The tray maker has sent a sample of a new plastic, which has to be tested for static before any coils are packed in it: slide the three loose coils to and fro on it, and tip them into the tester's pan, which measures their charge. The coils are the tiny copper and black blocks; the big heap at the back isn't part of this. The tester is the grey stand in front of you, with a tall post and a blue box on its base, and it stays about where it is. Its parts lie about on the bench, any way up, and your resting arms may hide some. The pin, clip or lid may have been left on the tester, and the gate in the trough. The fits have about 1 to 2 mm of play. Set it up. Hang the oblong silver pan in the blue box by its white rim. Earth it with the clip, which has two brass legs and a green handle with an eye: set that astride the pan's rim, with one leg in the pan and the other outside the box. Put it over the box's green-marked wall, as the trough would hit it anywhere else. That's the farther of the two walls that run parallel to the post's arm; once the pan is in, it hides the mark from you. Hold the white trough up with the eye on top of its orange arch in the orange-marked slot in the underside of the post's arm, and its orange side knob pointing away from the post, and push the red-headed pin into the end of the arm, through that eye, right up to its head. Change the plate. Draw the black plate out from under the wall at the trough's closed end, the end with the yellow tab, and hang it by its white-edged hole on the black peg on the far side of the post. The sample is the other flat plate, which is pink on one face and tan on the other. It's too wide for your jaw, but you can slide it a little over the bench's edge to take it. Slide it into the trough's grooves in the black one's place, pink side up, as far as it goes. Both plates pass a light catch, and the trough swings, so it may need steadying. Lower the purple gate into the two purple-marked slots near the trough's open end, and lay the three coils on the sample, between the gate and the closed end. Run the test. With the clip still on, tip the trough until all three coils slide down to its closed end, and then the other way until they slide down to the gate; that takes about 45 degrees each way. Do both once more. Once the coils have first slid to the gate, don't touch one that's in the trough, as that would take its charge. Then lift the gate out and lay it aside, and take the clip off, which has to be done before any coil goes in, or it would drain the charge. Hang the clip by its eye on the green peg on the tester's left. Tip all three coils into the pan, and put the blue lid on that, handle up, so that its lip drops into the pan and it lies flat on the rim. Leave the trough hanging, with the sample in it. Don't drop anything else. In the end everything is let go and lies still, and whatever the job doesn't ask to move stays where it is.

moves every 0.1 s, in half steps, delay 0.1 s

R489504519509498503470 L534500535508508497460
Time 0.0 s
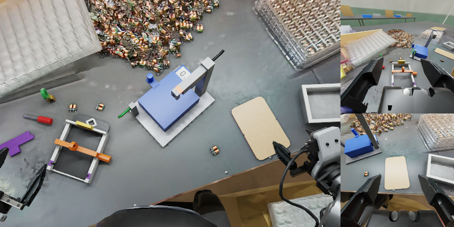C574 R564658278466560572592505539080e558641208 L425636262535524591593500464080e444646199

R479508537520498506470 L569498570515518497460
R465516560516496502482 L598498594513524499467
R458520572504494495500 L606500598505526504486
R453524578492492491500 L609504599500526504500e482508564
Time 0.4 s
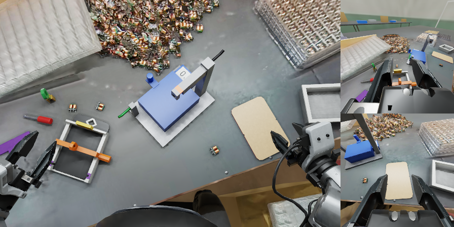C574 R560660285463553576591505541051e555644212 L436635274543517589590501456036e445649206

R453530575486494490500 L607504600499528506500e479502575
R456532569474494486500 L608512597494528506500
R458532565465494479500 L606520598489526509500
R469528551459496477500 L601548590474524522500
